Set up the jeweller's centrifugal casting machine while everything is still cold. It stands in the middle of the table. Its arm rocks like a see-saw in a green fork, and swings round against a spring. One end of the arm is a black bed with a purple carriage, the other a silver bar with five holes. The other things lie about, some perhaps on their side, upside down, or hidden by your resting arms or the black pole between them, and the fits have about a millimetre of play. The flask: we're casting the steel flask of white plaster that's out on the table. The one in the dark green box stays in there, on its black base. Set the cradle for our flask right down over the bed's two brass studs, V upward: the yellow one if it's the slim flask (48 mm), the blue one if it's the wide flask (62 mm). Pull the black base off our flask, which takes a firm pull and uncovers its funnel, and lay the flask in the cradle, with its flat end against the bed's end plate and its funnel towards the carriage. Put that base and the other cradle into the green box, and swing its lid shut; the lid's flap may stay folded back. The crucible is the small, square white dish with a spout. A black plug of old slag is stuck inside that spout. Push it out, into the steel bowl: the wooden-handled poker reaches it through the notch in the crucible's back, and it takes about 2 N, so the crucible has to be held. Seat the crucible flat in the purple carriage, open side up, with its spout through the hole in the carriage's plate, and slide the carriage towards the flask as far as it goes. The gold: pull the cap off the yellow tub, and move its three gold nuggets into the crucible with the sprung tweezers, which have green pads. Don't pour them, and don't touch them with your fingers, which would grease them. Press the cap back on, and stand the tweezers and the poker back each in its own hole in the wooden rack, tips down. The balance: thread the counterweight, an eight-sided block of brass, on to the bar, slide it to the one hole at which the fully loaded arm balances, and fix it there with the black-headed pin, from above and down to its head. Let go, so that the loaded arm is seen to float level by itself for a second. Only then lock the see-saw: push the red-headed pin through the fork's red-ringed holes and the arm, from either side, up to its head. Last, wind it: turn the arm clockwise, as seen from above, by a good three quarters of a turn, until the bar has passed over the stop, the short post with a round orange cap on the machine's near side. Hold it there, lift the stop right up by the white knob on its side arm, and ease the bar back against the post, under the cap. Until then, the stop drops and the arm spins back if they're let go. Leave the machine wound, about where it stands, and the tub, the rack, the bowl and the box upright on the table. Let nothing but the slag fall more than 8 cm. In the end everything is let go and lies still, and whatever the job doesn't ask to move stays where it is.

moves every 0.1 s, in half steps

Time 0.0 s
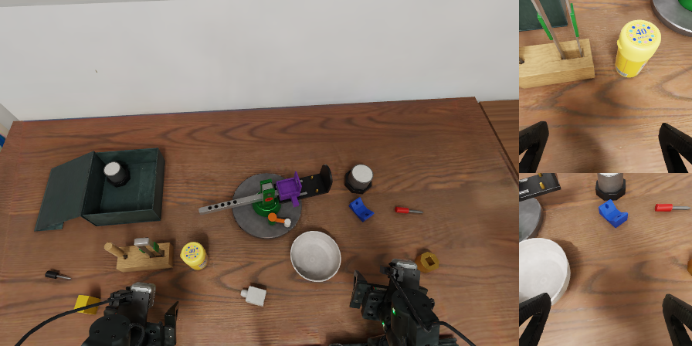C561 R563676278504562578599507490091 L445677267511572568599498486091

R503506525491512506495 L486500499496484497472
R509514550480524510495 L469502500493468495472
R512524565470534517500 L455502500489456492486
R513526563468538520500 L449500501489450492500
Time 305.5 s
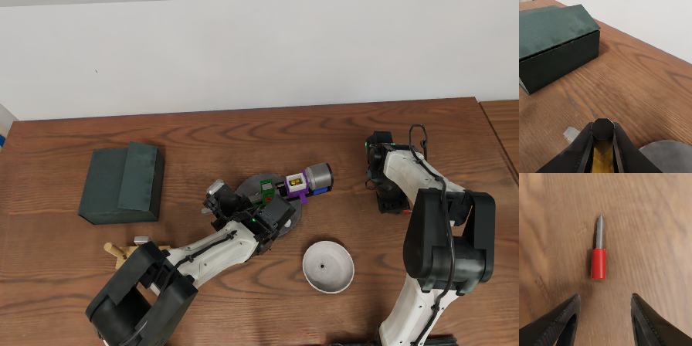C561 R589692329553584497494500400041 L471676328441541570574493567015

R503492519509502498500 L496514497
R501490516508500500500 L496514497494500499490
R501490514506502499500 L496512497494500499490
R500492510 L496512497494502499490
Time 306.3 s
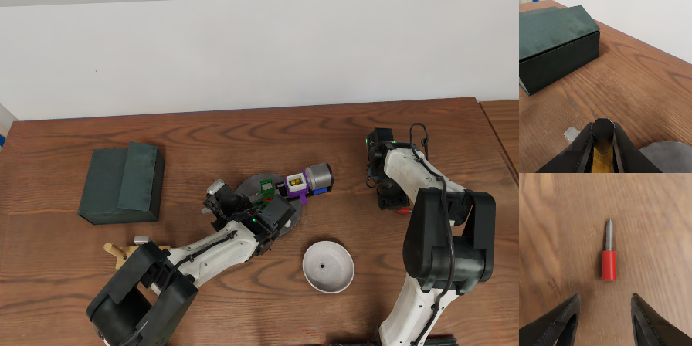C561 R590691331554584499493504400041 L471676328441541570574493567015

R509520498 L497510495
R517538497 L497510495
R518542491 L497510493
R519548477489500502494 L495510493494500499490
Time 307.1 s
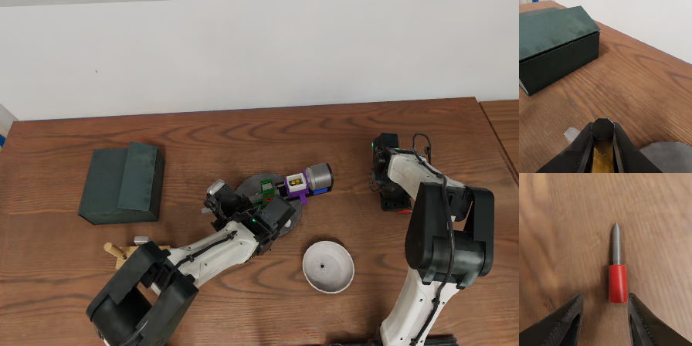C561 R595698333555584501490508401036 L471676328441541570574493567015

R506532479489496502500 L495508495
R508534477489496502500 L495508493
R508534477489496502500 L495508493
R506530477489496502500 L493508493
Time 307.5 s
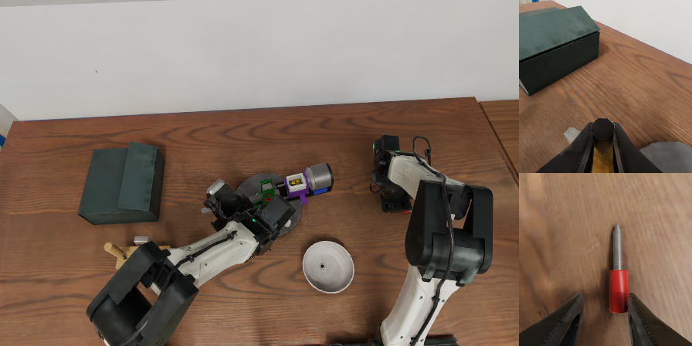C561 R596700333555584501490507401036 L471676328441541570574493567015

R502524478491496502500 L493508493
R502520478491496502500 L491508492494498499490
R500518478491496502500 L491508492
R500516480491496502500 L491506492
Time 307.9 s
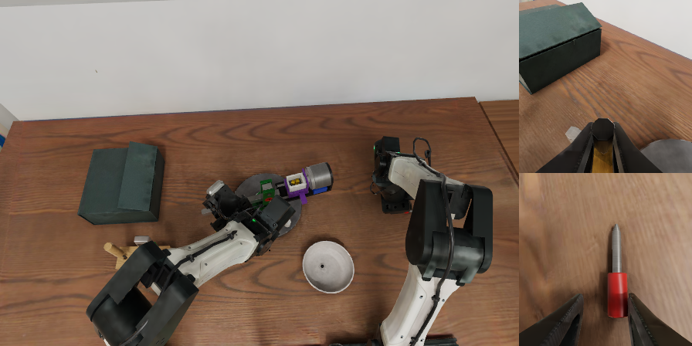C561 R596701333555584501491507401036 L470678327441543569574495567015

R500516480491496502500 L493504497
R499516482491496502500 L494492499
R499512486494496501500 L494490499
R498508491 L494488497
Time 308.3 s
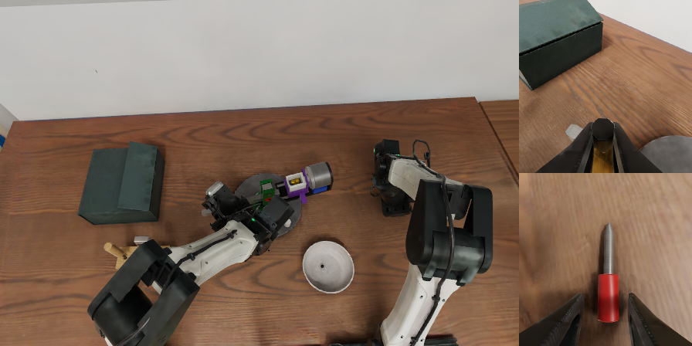C561 R596703331554584499492504400036 L470679327441545568574495567015

R499506496 L494488497
R498502498 L496490499
L496490499
L496488499
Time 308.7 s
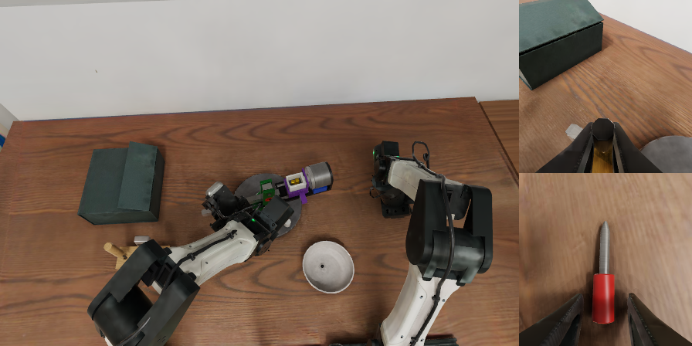C561 R596703330554584499493503400036 L470679327441544568574495567015

L496488499
L496488499
L496490499
L498492500
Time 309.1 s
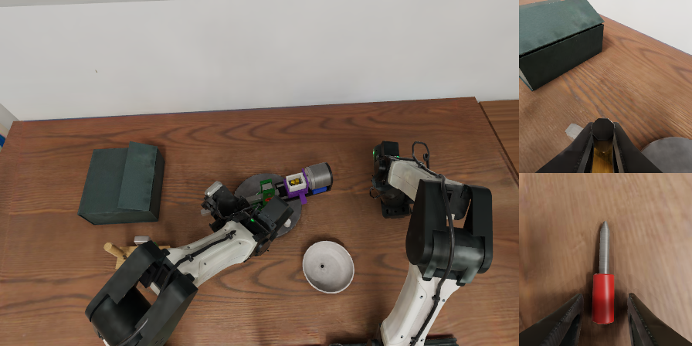C561 R596703330554584499493503400036 L470678327441544568574494567015

L500494500
L500496500
L500496500
R500498502500500500471 L500498502
R500498502500500500471 L499500504
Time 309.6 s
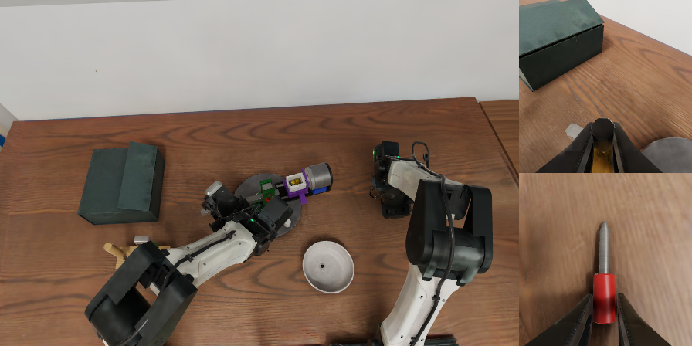C561 R596703330554584499493503400018 L470678326441544568574494567015

R500498502500500500487 L499502506
R500498502500500502492 L501504506
R500498502500500502492 L501508506
R500498502500500500492 L501512506
R499498504 L499514506
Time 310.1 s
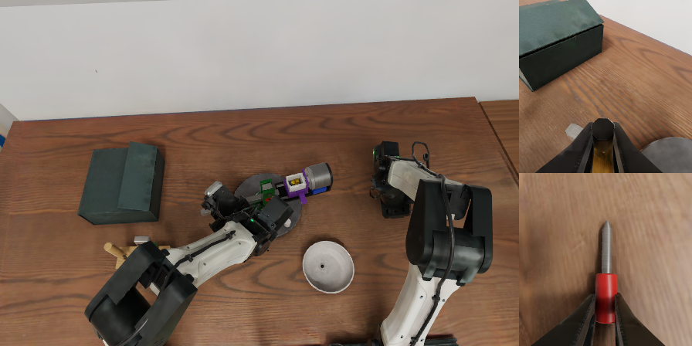C561 R596703330554584499493503400015 L470678327441544568574494567015

R499498504 L499518506
R499498504 L501520506
R501498504 L501522506
R501498504 L501524506
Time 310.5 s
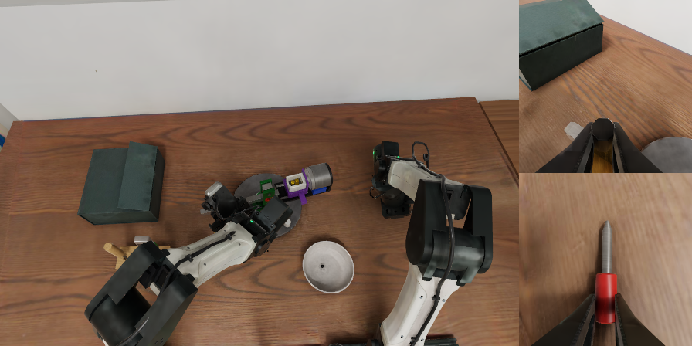C561 R596703330554584499493503400015 L470679326442544568574494567015

R499498504 L501528506499498504490
R499498504 L501526506
R501498504 L501524506
L501520506
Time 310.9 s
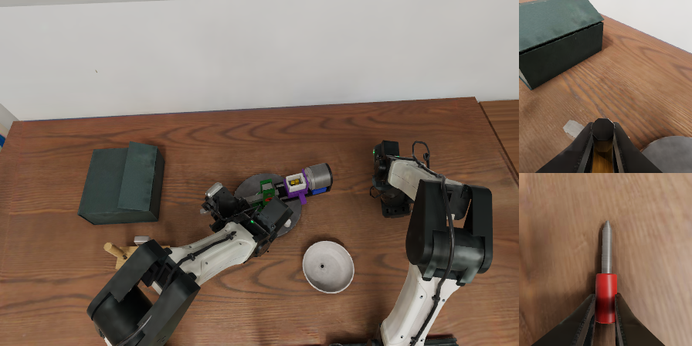C561 R596703331554584499493504400015 L470680327442544568574495567015

L501518506
L501518506
L501518506
L501514506
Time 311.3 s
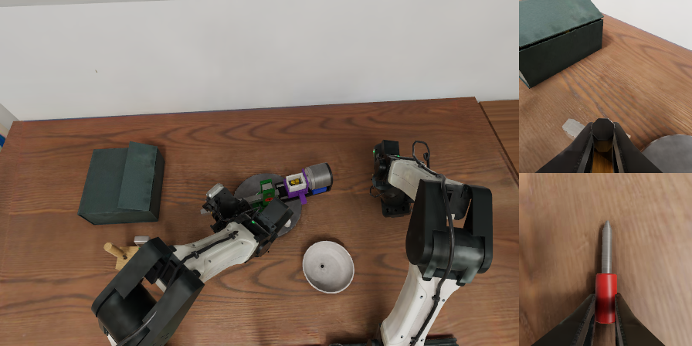C561 R596703331554584499493504400015 L470682327441544568574495567015

L501506506
L499500504
L497498504
hold
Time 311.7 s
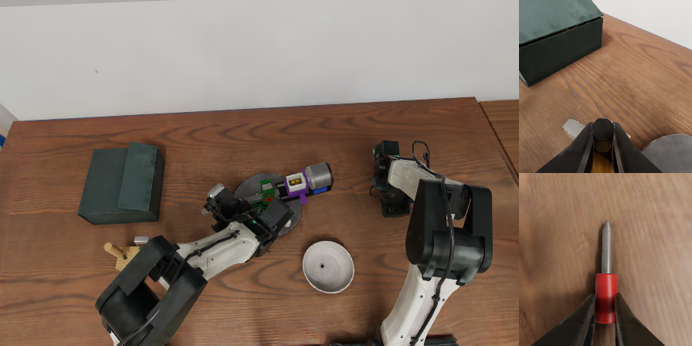C561 R596703331554584499493504400015 L470682327441543568574495567015

hold
L502500500500500500538
L506500499500502500538
L508500500500502498524
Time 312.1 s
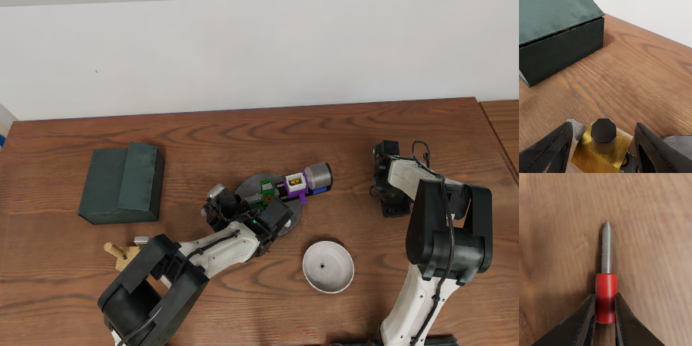C561 R596703331554584499493504400015 L470683327440543567574497568051

L510494500
L513480494
L518464491
L529442487503502494500
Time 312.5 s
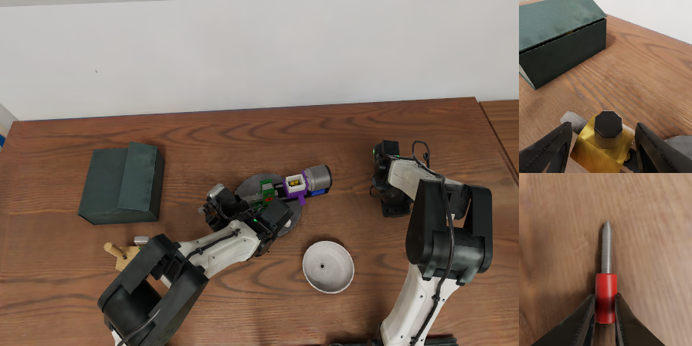C561 R596703331554584499493504400016 L469682326438543566573501568052

L534428482506502491500
L541416477508504487500
L545404476511504484500
L535410486505508485500
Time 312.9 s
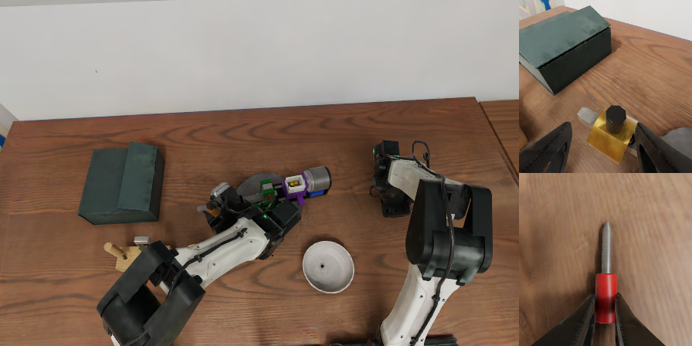C561 R596703331554584499493504400016 L471674322437544564574509567052

L523426494497512485500
R494476499 L507450495481518492500
R490450498500496500490 L499464494467522500500
R467442494504486503490 L495474495463524503500
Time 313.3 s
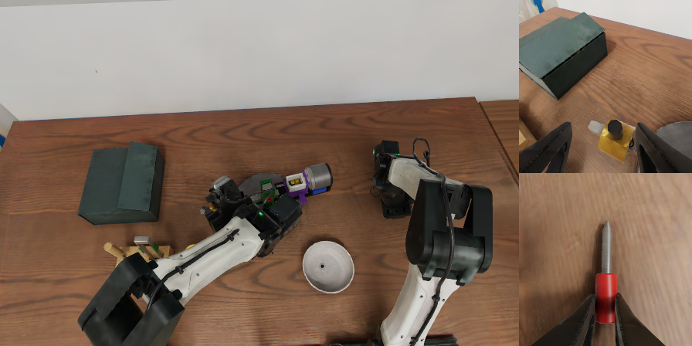C561 R596701329554584496493499400016 L471669322440549563578516561052

R445434492507476503490 L493480495461524503500
R437440486507474503490 L497482493467522502500
R429458468501470504490 L498480491469522500500
R427472458497466504490 L499478494470520498500
